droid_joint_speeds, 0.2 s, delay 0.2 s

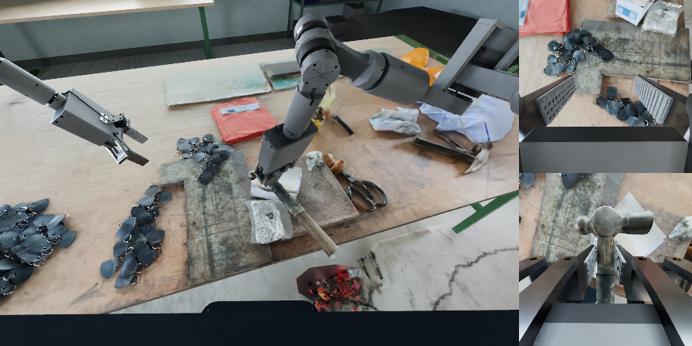R joints -14 83 40 -101 63 104 60, 414 -30 175, 23 15 -96, 54 -84 0, 24. L joints 36 41 -57 -106 -90 76 13, 501 312 187, 17 -47 -87, -95 -32 -1, 78. Torso joints 51. Base. Head 0 50. Camera 61 0 621, 64 0 -77, -1 -100 0

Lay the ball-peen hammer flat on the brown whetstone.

[-0.03, -0.13, 0.04, -0.09, 0.05, 0.03, 0.04, 1.00, 0.00, 0.00, 0.00, 0.00, 0.00, 0.00, 0.00, 0.00, 0.000, 0.000, 0.000, 0.00, 0.00, 0.00]
